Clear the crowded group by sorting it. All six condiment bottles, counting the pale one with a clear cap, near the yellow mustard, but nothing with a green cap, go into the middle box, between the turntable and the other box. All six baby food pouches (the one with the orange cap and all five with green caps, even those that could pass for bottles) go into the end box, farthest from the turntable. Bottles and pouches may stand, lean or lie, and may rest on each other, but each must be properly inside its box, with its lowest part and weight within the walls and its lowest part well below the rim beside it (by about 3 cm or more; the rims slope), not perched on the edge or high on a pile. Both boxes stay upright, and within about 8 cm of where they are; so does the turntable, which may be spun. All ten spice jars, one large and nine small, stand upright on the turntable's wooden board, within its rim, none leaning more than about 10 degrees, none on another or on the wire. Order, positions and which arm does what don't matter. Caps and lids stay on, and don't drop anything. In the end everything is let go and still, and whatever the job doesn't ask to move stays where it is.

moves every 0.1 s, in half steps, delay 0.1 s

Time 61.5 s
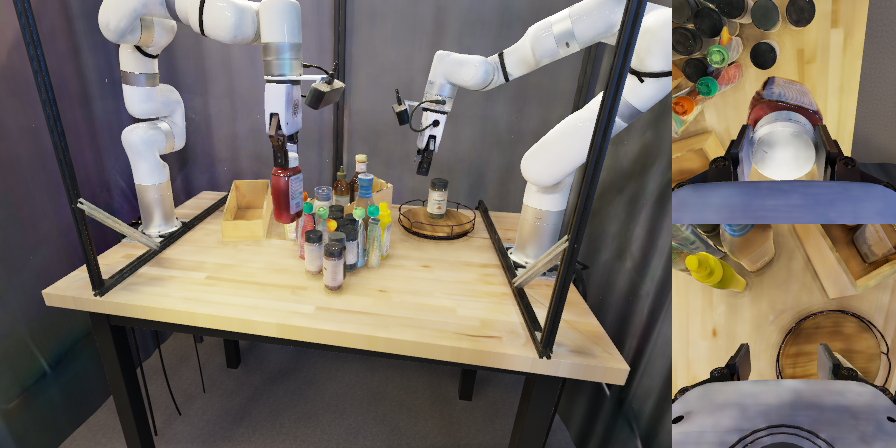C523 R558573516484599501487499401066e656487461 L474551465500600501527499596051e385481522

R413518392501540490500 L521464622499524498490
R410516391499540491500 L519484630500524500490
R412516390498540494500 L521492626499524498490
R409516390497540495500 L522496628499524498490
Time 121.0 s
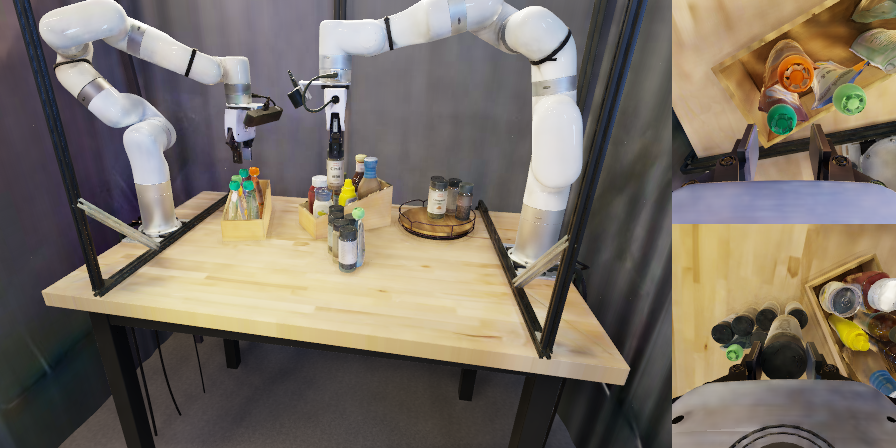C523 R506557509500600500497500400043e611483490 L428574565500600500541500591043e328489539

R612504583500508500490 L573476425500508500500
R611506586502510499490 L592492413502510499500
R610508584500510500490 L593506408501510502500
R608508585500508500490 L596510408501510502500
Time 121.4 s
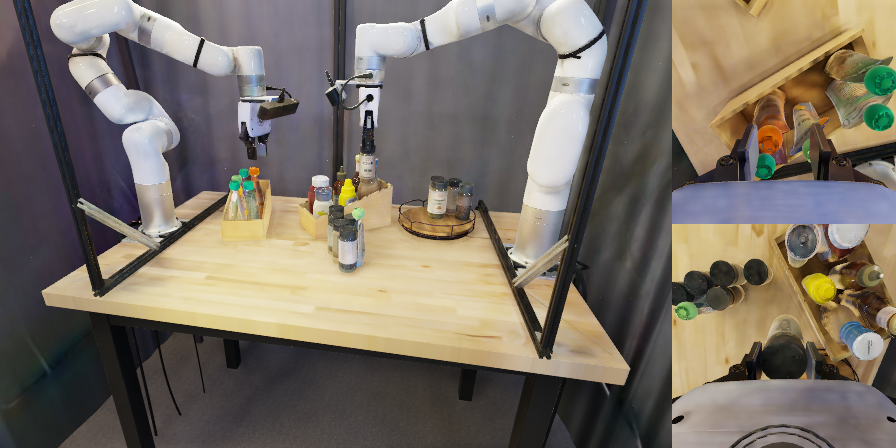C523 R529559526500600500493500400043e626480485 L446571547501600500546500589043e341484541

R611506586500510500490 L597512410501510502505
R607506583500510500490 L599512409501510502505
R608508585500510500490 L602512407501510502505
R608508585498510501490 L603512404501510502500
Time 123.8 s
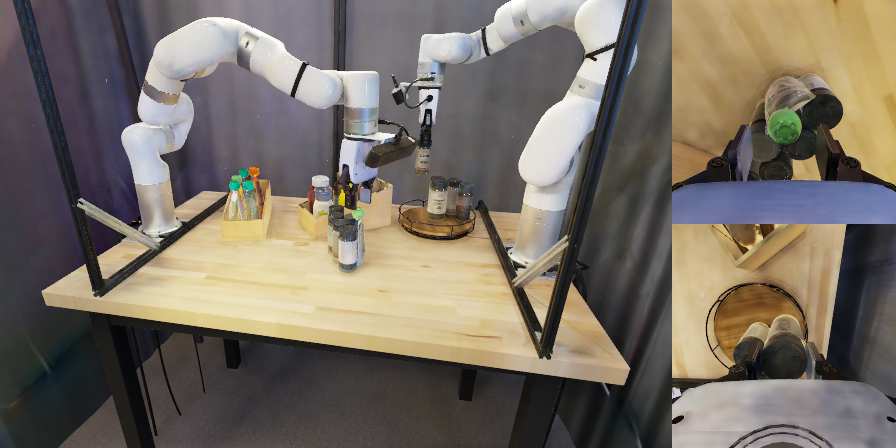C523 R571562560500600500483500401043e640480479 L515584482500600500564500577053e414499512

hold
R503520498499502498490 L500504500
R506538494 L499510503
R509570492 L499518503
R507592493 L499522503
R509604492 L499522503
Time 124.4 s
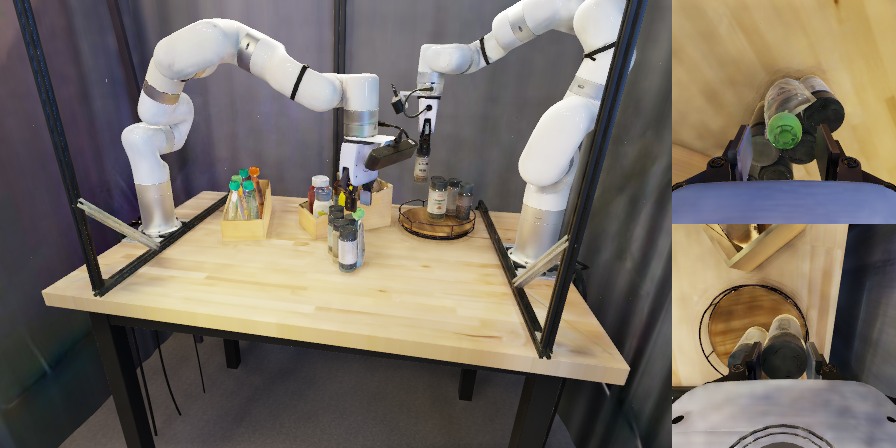C523 R571571560499600501483501402043e639480480 L515586482500600500564500577053e415499512

R506602494 L499520503
R503580498 L498516501
R503562498 L498514501
R498538501 L501510502
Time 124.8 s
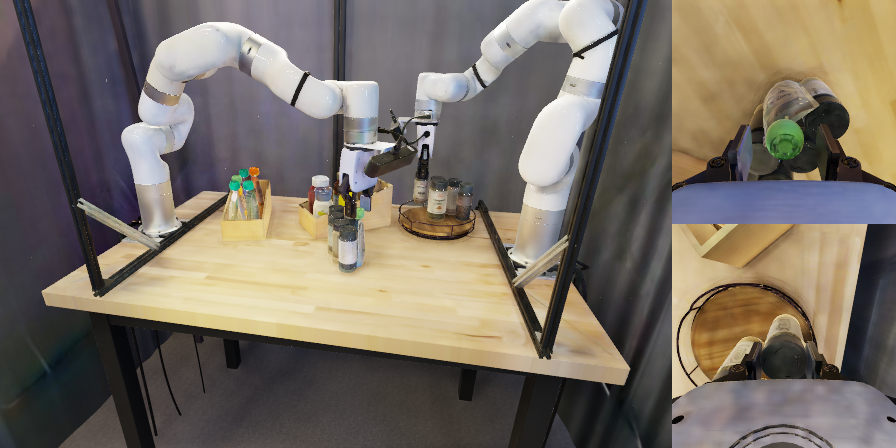C523 R571589560500600500482500402043e634479485 L515589482500600500564500577053e415500512

R500526500 L501508502
R498512501500500500514 L501504502500500500460
R502506499500500500514 L501502502500500500460
R502502499500500500512 L499502503500500500460
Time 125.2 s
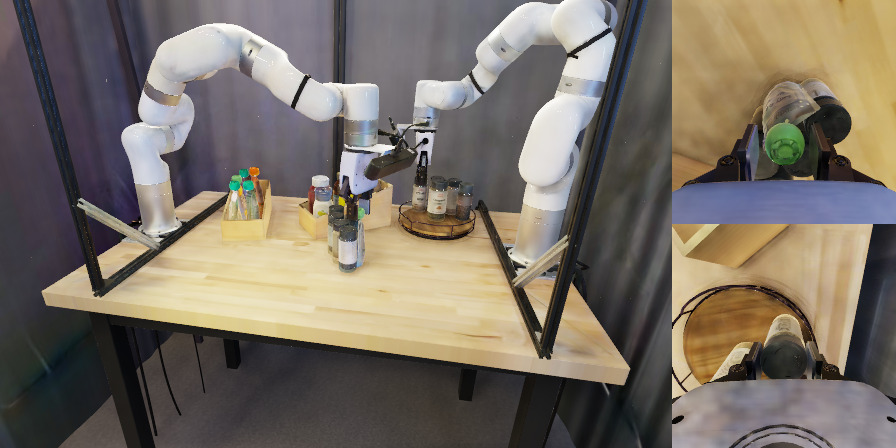C523 R571593560500600500482500402052e632479487 L515591482500600500564500577030e416500512

R502502499500500500505 L499502503500500500471
L499502503500500500471
L499502503500500500471
hold
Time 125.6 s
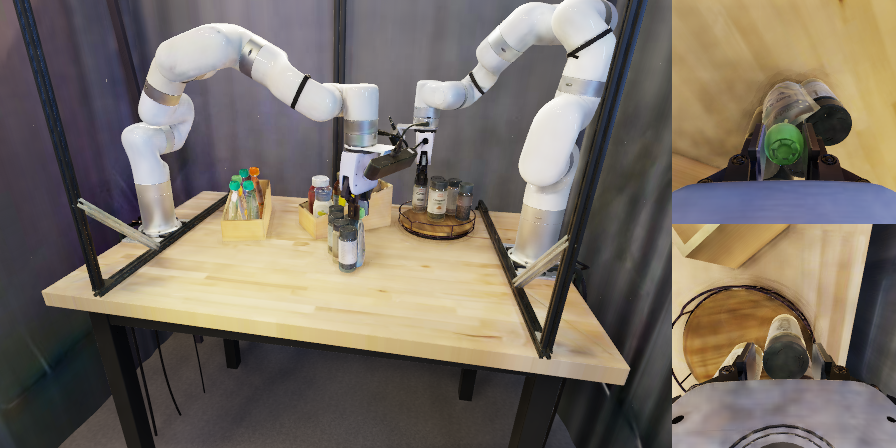C523 R571593560500600500482500402056e632479487 L515591482501600500564500577030e415500512

hold
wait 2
L503480501
L509460499
R498500501 L512428497
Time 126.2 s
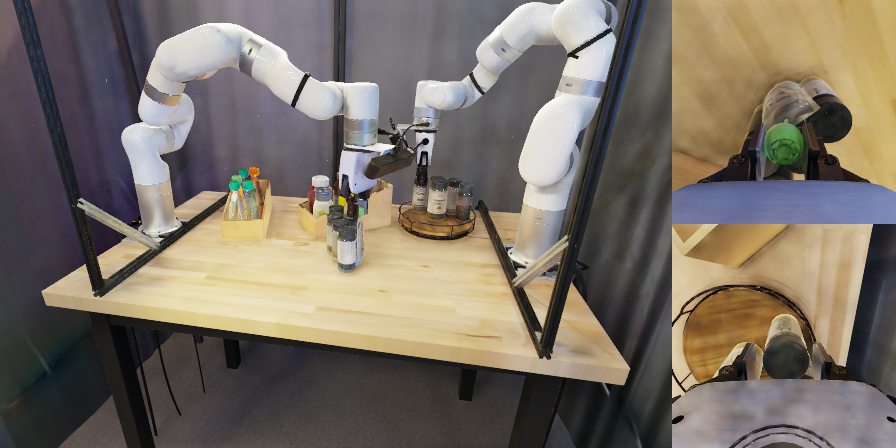C523 R571593560500600500482500402056e632479487 L515589482499600500564501577030e415500512

L511408498
R497480502 L511396495
R496462505 L511396495
R490434504 L508398497
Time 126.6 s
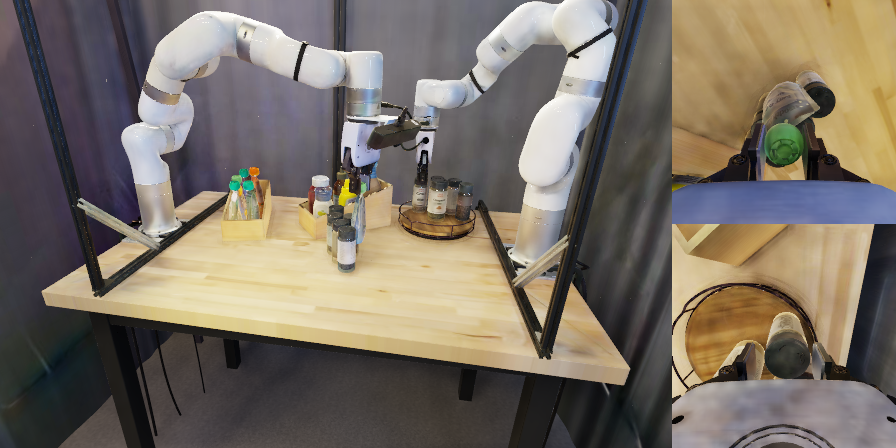C523 R571590560500600500482500402056e633479486 L515569481499600500564501577030e414499513

R491420496 L504400500
R471434469502512503500 L486412511
R455460441501522502500 L469424522501502497490
R438490409500524500500 L432446553502504499490
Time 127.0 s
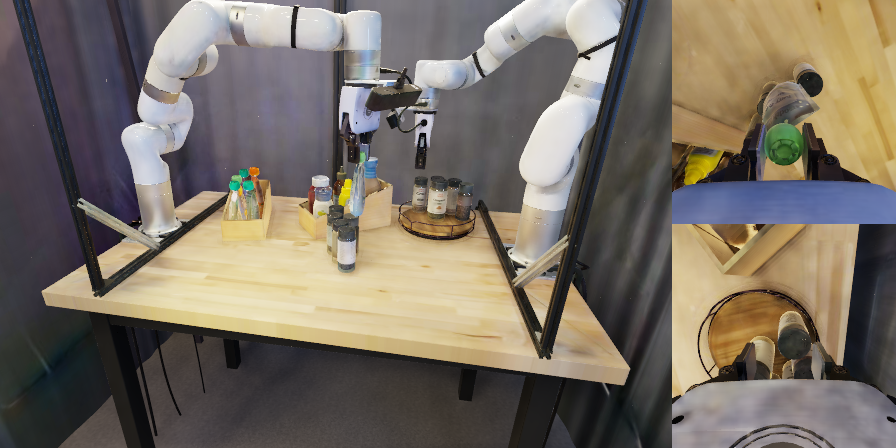C523 R568578556500600500474500403056e637479482 L513554483499600500565500576030e411496515

R426506395502530499500 L407464573499506498490
R427518388502530499500 L388482585500506500490
R426522391500530500500 L389492587500504500490
R426524391499530498500 L388498588499504503490
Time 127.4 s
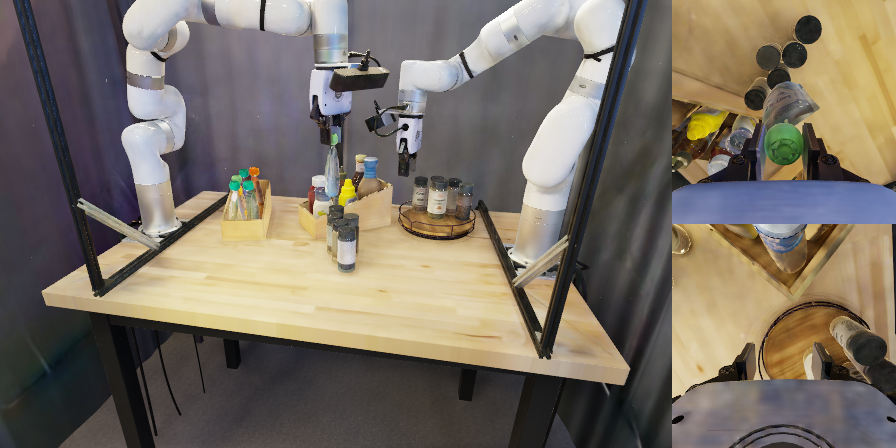C523 R553579535500600500451500413056e637479479 L495547498501600500568499573030e392483524

R424526392499530498500 L392498587500506500490
R421524391500530500500 L393500585500506500490
R424524392500528500500 L392500583500506500490
R423524390499528498500 L394500586499506498490
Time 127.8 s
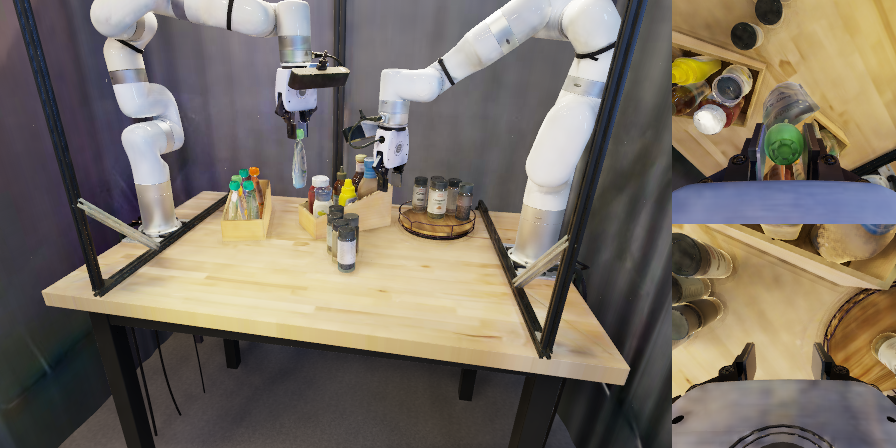C523 R535585510499600500427500432056e629479482 L470548518500600501572499569030e365479535

R423526393499530498500 L394500584499504498490
R420526392500530500500 L393506585500504500490
R423524390498528501500 L392510583498506501490
R427522397497526499500 L404528573
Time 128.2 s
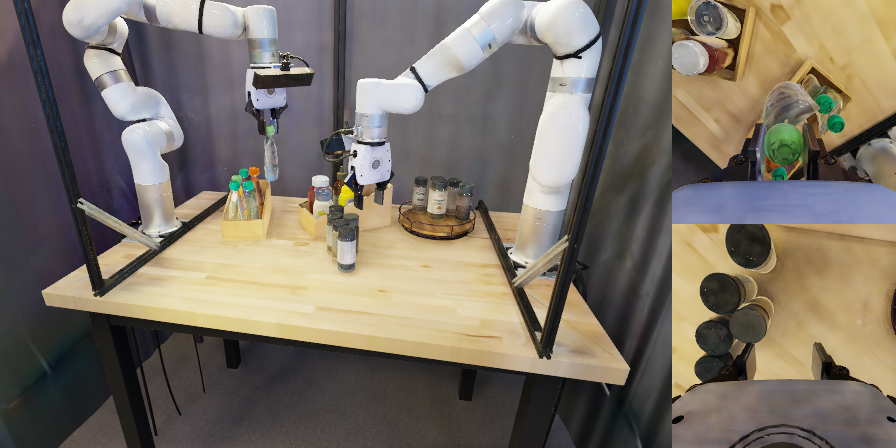C523 R521589491500600501413500450056e618481485 L451549534500600501575500566030e346482542

R435520409499524498500 L418542561499502498490
R453514437498518501500 L449544535
R470510460498510501500 L480536513
R487504487 L495520503
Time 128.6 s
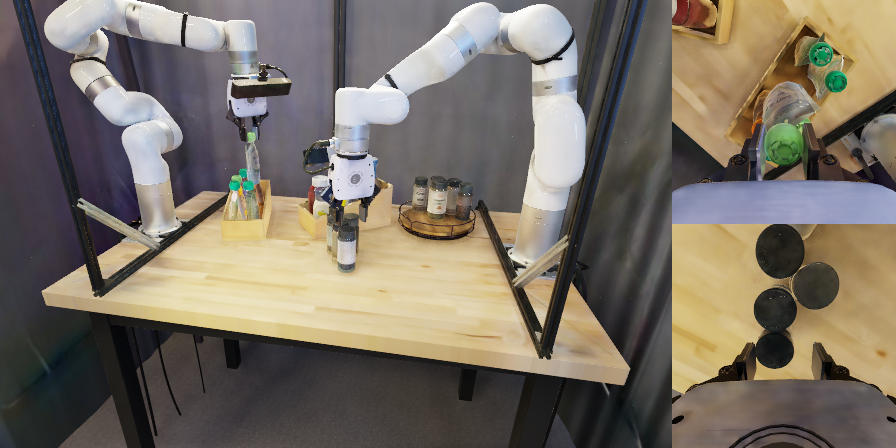C523 R509593475500600500406500465056e606484488 L437556544500600500576499565030e331488546

R497502495 L498506501
hold
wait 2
R498502501 L498504501499494498490
R497506499 L496512500500486500490
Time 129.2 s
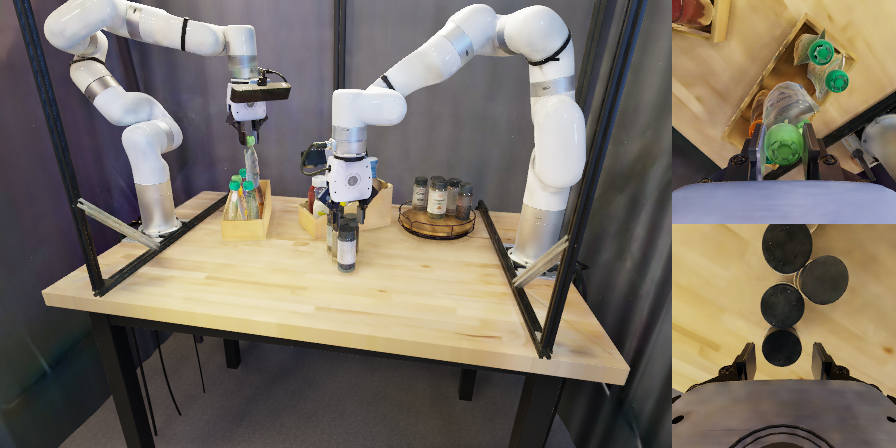C523 R508593473500600500406500466056e605485488 L437558544501600500575499566030e330489545

R499514498 L491530501498484501490
R499518498 L490544499498486501490
R502518499 L490570499499490503490
R500518500 L492588498
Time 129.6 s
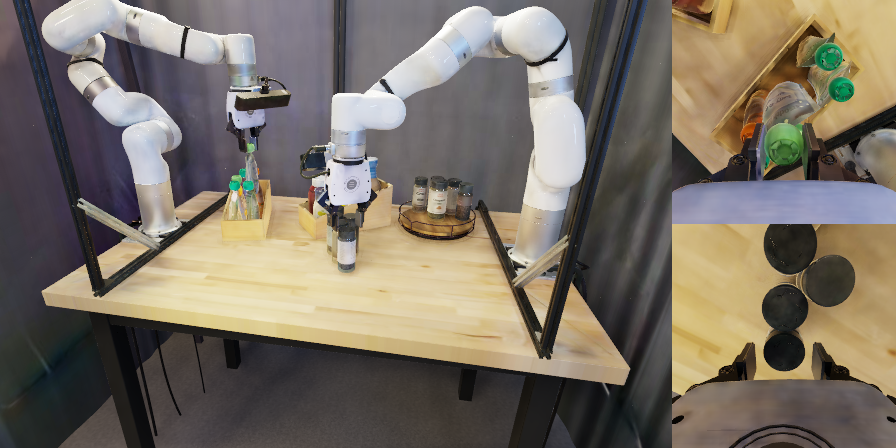C523 R508596473499600500406499466056e603485489 L437567544501600500568499574030e330489545

R499516498 L490594499
R502514499 L493592500
R502510499 L497570499
R502508499 L497552499
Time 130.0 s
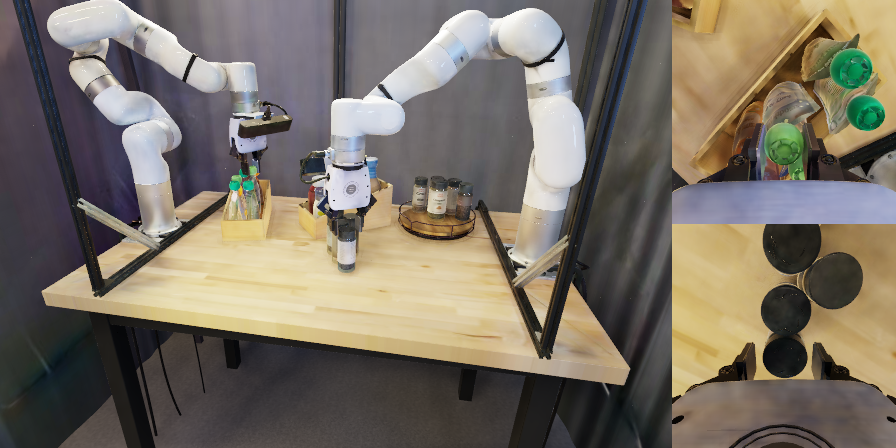C523 R508598473500600500406499466056e602486489 L436582544501600500568500574030e333487544

R502508499 L502530499
R500506500 L500522500500500500490
R500504500499500498460 L503510501502500499514
R499502498499500498460 L497506499501500502514
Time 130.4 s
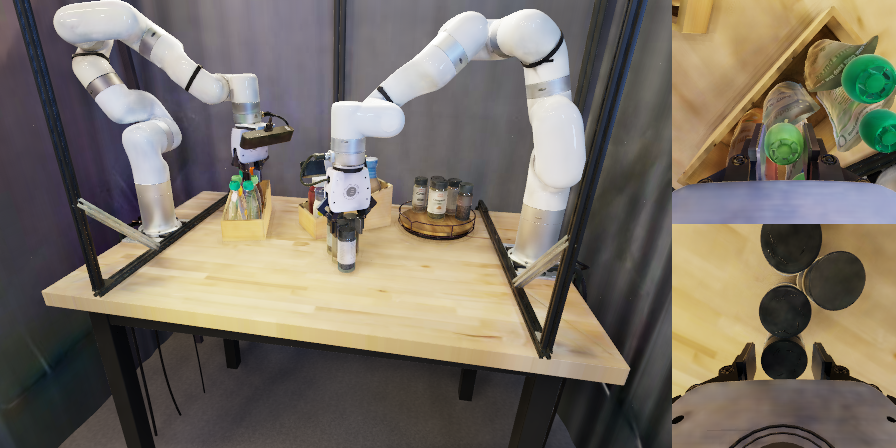C523 R508600473500600500406500466051e601486489 L437588544501600500568500574030e337485544

R499502498500500500460 L500500500500500500512
R500502500500500500460
R502500499500500500460
R502500499502500499460
